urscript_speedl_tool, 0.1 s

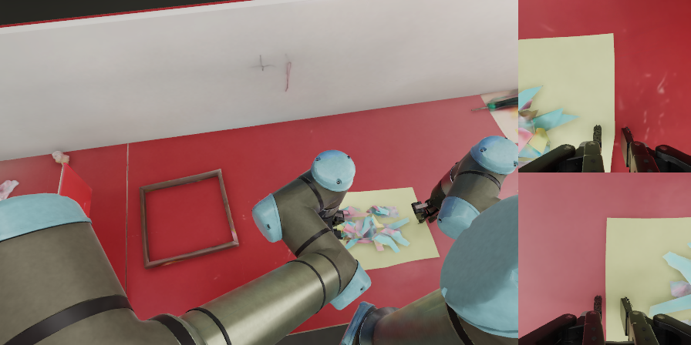R 430 838 328, 0 100 0, -99 0 -13, 22. L 132 838 298, 0 100 1, -100 0 -2, 23. Camera 859, 0 88 48, 100 0 0

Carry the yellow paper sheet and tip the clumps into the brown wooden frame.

speedl(in_tool([-0.003, 0.002, 0.009, 0.00, 0.00, 0.00]), a=5) # right
rq_move(189) # right
speedl(in_tool([-0.002, 0.000, 0.010, 0.00, 0.00, 0.00]), a=5) # left
rq_move(190) # left
